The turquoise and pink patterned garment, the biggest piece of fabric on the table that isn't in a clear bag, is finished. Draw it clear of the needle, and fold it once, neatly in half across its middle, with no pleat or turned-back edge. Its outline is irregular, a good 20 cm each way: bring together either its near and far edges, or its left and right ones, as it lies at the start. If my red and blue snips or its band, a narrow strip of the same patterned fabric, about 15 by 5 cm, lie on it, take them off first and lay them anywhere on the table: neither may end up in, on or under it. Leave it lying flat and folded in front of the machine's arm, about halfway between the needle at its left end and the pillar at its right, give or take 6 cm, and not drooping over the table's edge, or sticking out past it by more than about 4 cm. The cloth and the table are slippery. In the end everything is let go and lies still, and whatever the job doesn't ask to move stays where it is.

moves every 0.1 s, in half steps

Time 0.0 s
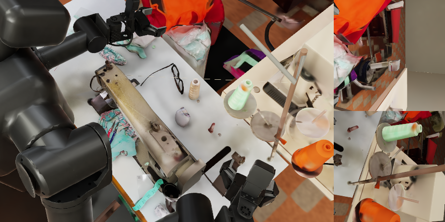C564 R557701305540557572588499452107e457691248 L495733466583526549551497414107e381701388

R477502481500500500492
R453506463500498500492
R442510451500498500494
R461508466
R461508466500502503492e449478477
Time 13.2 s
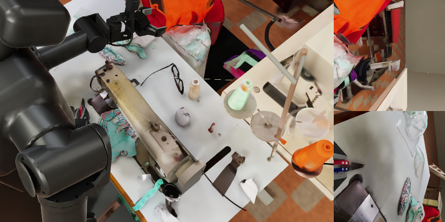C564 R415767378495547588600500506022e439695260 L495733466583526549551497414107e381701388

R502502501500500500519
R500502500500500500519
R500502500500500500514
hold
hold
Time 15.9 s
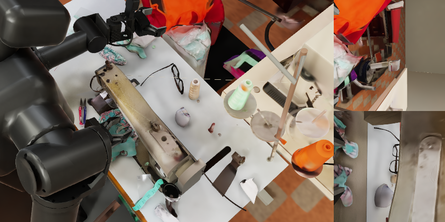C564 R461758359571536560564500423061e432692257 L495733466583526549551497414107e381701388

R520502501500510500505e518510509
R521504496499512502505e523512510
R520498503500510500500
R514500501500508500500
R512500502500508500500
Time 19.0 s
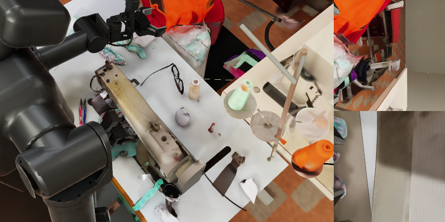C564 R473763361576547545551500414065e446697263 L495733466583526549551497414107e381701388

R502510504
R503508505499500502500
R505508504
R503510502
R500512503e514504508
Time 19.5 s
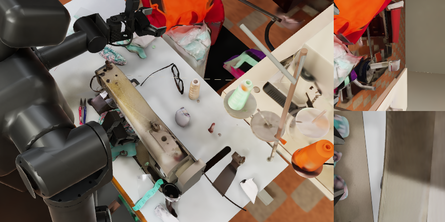C564 R473765361575548545551500414065e447697264 L495733466583526549551497414107e381701388

R502512504e517504511
R503508505
R502508501
R500506500
hold
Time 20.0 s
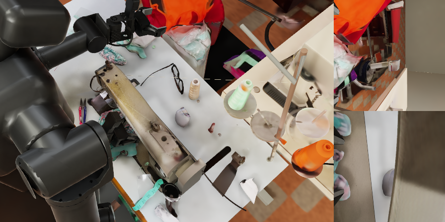C564 R474767361576548545551500414066e448698265 L495733466583526549551497414107e381701388

hold
hold
R499502502499500502493
R499500502499500502493
R499500502500500500486
R500502500500500500486
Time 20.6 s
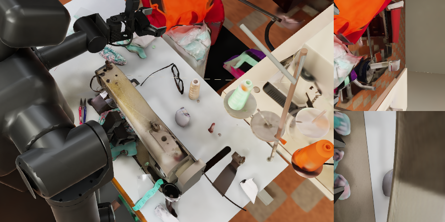C564 R474767362575548545551500414055e449698265 L495733466583526549551497414107e381701388

R500502500500498500486
R501502498500500500486
R501502498500500500493
R501500498500500500493
R501500498500500500493
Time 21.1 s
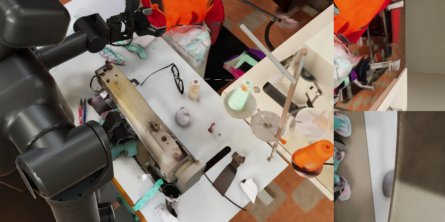C564 R474767362575548545551500414052e449698265 L495733466583526549551497414107e381701388

hold
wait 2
R505490497504488495490
R508478496507476488490
R513458500510478485490
R512440507512482484490
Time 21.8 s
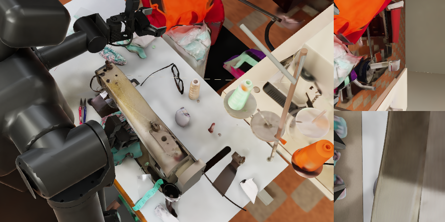C564 R476762361572540557562499422052e454696260 L495733466583526549551497414107e381701388

R503432505512490489490
R497432498508498493490
R493458499
R493484502e491496493
R496496502e490500497
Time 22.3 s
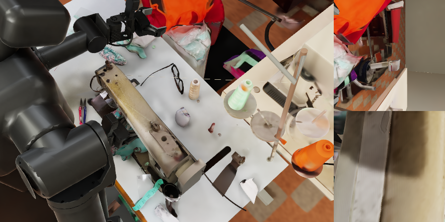C564 R476752361572535560564499423052e457694255 L495733466583526549551497414107e381701388

R496496502
R498494503
R496494505
R498496503
hold
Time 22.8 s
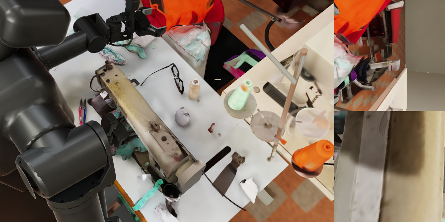C564 R476752361572535560564500423052e456694254 L495733466583526549551497414107e381701388

hold
hold
R487480487502500497490
R474460472505500494490
R461466456
R456478449
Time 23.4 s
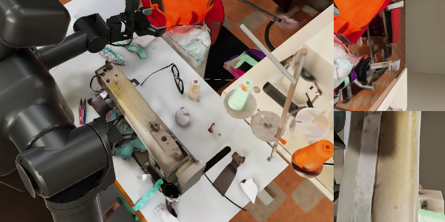C564 R470745355573531561564500423052e455692250 L495733466583526549551497414107e381701388

R453488447
R453494447
R453506447496498505490e473478466
R453516447492498507490e471478469
R457532445490500510490
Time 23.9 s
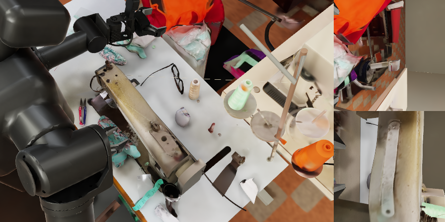C564 R459745343572534561564500423052e450687242 L495733466583526549551497414107e381701388

R462540452487500513490
R467544458485500516490
R471538466486500514490
R478532473488500511490
R485520483494498508490
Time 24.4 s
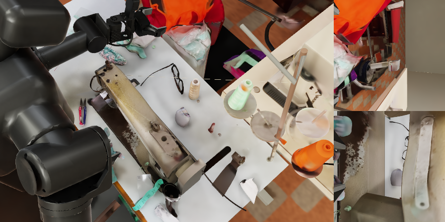C564 R452753335567548556564500423052e448685239 L495733466583526549551497414107e381701388

R488516486496498505490
R490518484495500503490
R488518483495500503490
R490514487496500505490
R492512491
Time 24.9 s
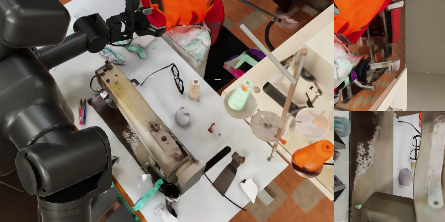C564 R450757332566552555564500423052e447684239 L495733466583526549551497414107e381701388

R493510492498500503490e490496497
R493510492e488496496
R493510492496500502490
R493508492
R497506495
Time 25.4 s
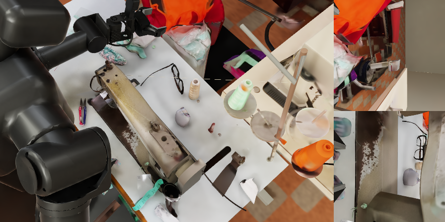C564 R449758331565554554564500423052e445683238 L495733466583526549551497414107e381701388

R498504496
hold
hold
hold
hold
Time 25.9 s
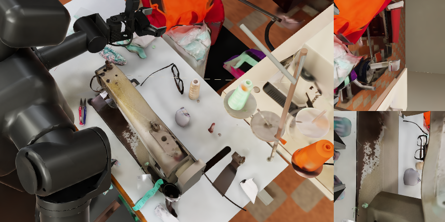C564 R448759330565554554564500423052e445683238 L495733466583526549551497414107e381701388

hold
hold
hold
R511490512502500497490
R523476526507500491490
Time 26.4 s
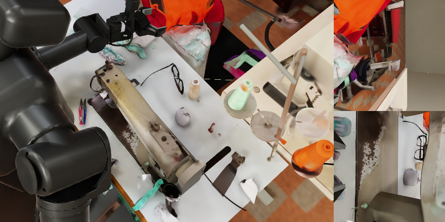C564 R449758331565552555564500424052e446684239 L495733466583526549551497414107e381701388

R535472536509500489490
R538478538509500492490
R538484538506500492490
R540488540504500495490
R540490542504500495490
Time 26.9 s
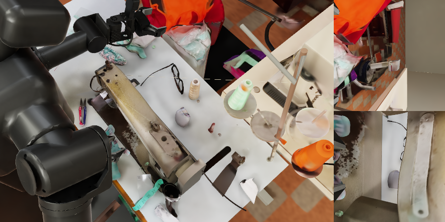C564 R457754340568546557565500424052e448686241 L495733466583526549551497414107e381701388

R542490541504502495490e499510514
R540492540501502498490e498508512
R541492538498502503490
R540492540496500505490
R542488541498500503490
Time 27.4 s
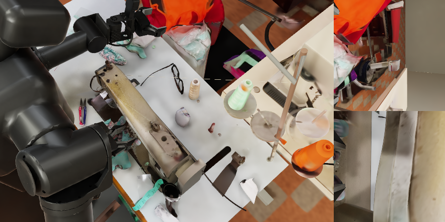C564 R466753350567549556564500424052e450688244 L495733466583526549551497414107e381701388

R526492526
R524492524499500502490
R524496524
R530488527500500503490
R518494517e496504505
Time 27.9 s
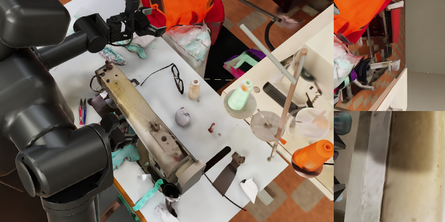C564 R471752355565551556565500424052e452690247 L495733466583526549551497414107e381701388

R514492514e493502505
R513496510497502500490
R511496512
R513494513
R513496510
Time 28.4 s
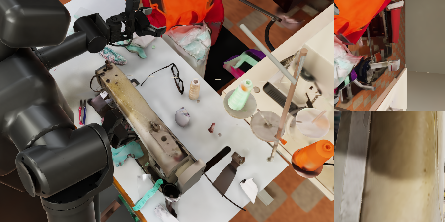C564 R474751358565552555564500423052e451691248 L495733466583526549551497414107e381701388

R513496510
R510496510499500502490
R510494510
R509494507
R506496505
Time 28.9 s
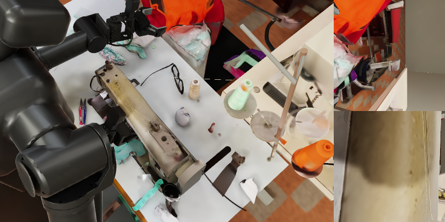C564 R475751359565553554564500423052e452691249 L495733466583526549551497414107e381701388

R503498502
R503498502
R503498502
R503498502
hold
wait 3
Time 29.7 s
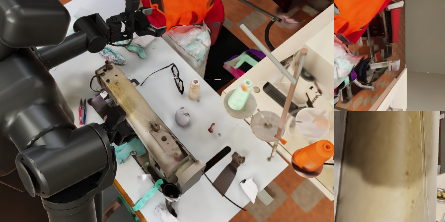C564 R475751359565553554564500423052e452692249 L495733466583526549551497414107e381701388

R500496500510500487490
R500494500520500478490
R492502497520498475490
R494502495520498475490
R495500496521500473490
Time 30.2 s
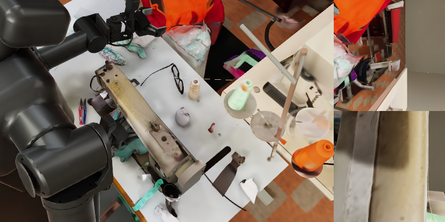C564 R476748359574528562564501423052e450693253 L495733466583526549551497414107e381701388

R497500498520500472490
R494500501521498473490
R497498500521498473490
R499502502510500485490
R500506503
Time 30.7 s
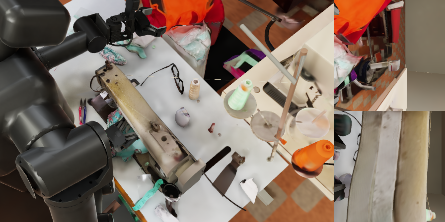C564 R476747359577504564564500423052e448697262 L495733466583526549551497414107e381701388

hold
hold
hold
hold
R489496491
R481494482499500502490
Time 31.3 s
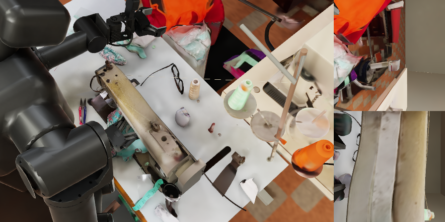C564 R475747359577503564564500423052e448697262 L495733466583526549551497414107e381701388

R476496476496498505490
R476496476496498505490
R477496474496500505490
R477496474
R474496474496498505490
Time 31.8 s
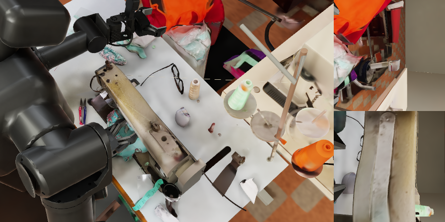C564 R470745353577507564564500423052e446694256 L495733466583526549551497414107e381701388

R476498476496498505490
R484500482
R487494484496500502490
R485488483495500503490
R487480484495500506490
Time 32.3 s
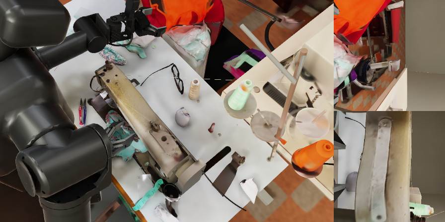C564 R466743350576511564564500423052e445692251 L495733466583526549551497414107e381701388

R492476488495500506490
R495484493
R497496495
R498502496
R498502496
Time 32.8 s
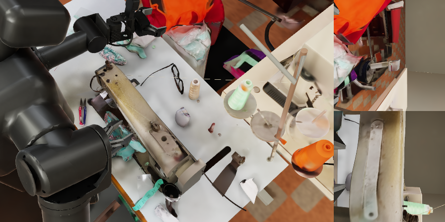C564 R465740349576514563564500423052e445690247 L495733466583526549551497414107e381701388

R500504497
R500504497
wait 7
R492502491
R483506479
R479508475499500502490
R477508477
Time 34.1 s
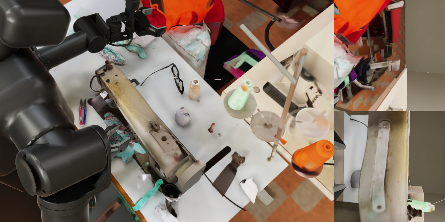C564 R463742345576515563564500423052e444689246 L495733466583526549551497414107e381701388

R479508478496498505490
R479512478495498506490
R481514479495500506490
R482514483496500505490
R484516485496500505490
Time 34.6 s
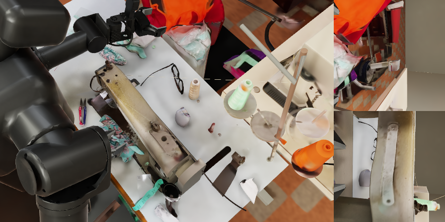C564 R459744341575519563564500423052e443687244 L495733466583526549551497414107e381701388

R490512490
R492512491496500505490
R492512491495500503490
R492512491495500503490
R492512491496500505490
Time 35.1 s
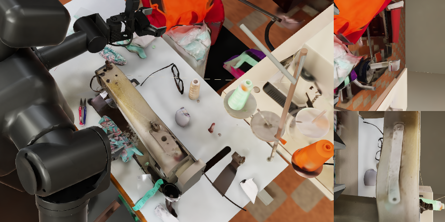C564 R457745339575522563564500423052e443687243 L495733466583526549551497414107e381701388

R492514491495500506490
R493514492493500505490
R495510493
R497506495
R498504496
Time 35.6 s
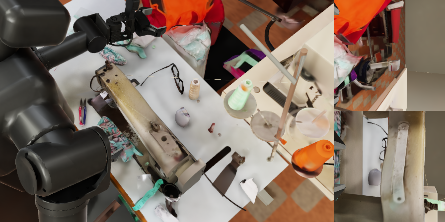C564 R456747338574525562564500423052e442686243 L495733466583526549551497414107e381701388

R498504499
R498504499
R500504497
R498504499
hold
R497504495
R493502492
R492502491
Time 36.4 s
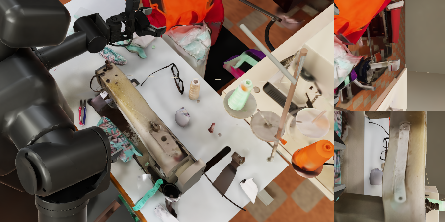C564 R455747337574526562564500423052e442686242 L495733466583526549551497414107e381701388

R492502491499500502490
R492500491
R493500492
R494498495
R492498497500500503490
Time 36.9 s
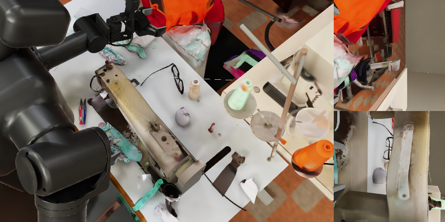C564 R454748335574528561564499423052e442685241 L495733466583526549551497414107e381701388

R492498497
R492500497500498503490
R494500495499498502490
R494500495499500502490
R492500497500500503490
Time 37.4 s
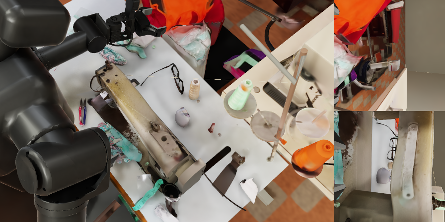C564 R452749333573531561564499423052e442684240 L495733466583526549551497414107e381701388

R494500498
R496502499500500503490
R496504499499500504490
R496504499
R496504499499500502490
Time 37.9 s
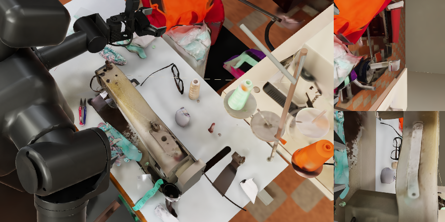C564 R452751332572534560564499423052e441684240 L495733466583526549551497414107e381701388

R496506499498500503490
R494506501
R496502502500500503490
R496504502
R496506502
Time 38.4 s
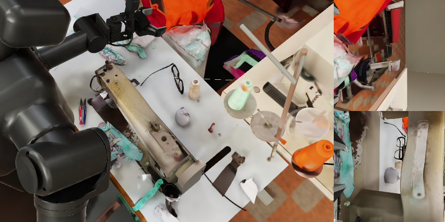C564 R451753331572536560564500423052e441684240 L495733466583526549551497414107e381701388

R498508503499500502490
R499508504
R500508503
R499510502
R499510502
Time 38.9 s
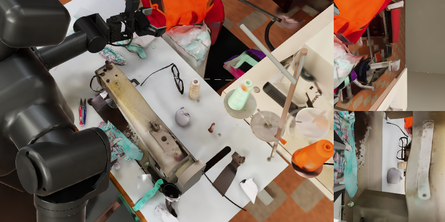C564 R450755331571537560564500423052e441685241 L495733466583526549551497414107e381701388

R500506503
R502502504
R502502504
hold
hold
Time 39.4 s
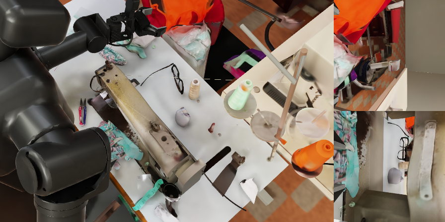C564 R450756331571537560564499424052e440685242 L495733466583526549551497414107e381701388

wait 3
R503498510500502503490
R502496517499504504490
R502496514
R500498513499504502490
R501502511
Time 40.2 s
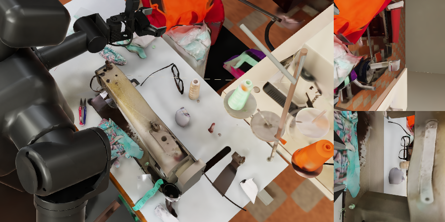C564 R450756333572539558563500422052e440685242 L495733466583526549551497414107e381701388

R502500514
R504504511499502502490
R504506511
R506506512500504500490
R505506509
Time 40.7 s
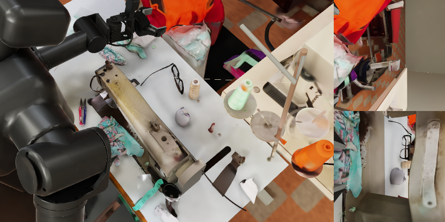C564 R450757335572540556561500421052e439686244 L495733466583526549551497414107e381701388

R505502507
R503500502
R503500502
R503500502
R503500502
R503500502
hold
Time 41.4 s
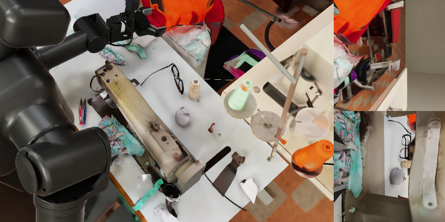C564 R451757336573540556561500421052e438687245 L495733466583526549551497414107e381701388

hold
hold
hold
R500500500499500502517
R500500500499500502517
R500496503503498500512
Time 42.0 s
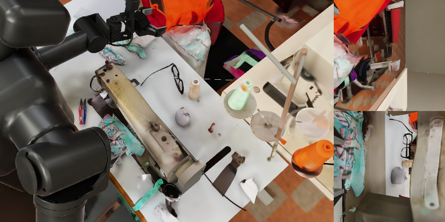C564 R451757336573541555561499420066e438687245 L495733466583526549551497414107e381701388

hold
hold
hold
hold
R500482503504498495500
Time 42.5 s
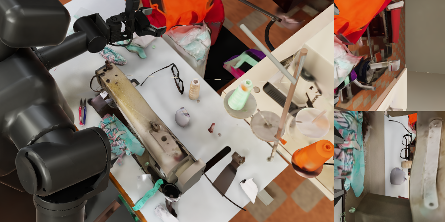C564 R451757336573540556561500421068e439686244 L495733466583526549551497414107e381701388

R503466502507494491500
R503460500510494490500
R501462498507494491500
R498478499504496495500
R498494499
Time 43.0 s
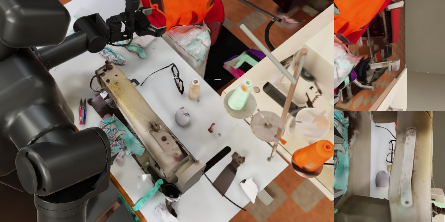C564 R452749337572531562565500424068e441685242 L495733466583526549551497414107e381701388

hold
hold
hold
hold
hold
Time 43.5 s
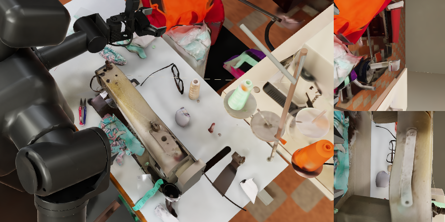C564 R452749337572531562565500424068e441685242 L495733466583526549551497414107e381701388

hold
hold
hold
hold
hold
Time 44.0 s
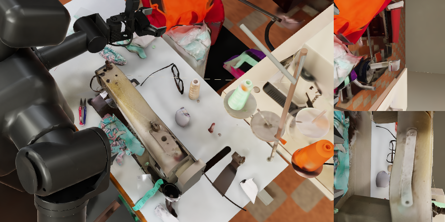C564 R452749336572531562565500424068e441685242 L495733466583526549551497414107e381701388

hold
hold
hold
hold
hold
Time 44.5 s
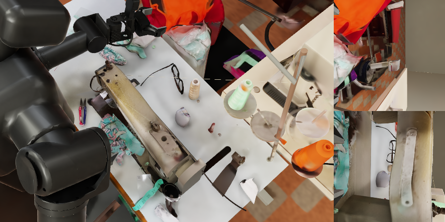C564 R452749336572531562565500424068e441685242 L495733466583526549551497414107e381701388

done
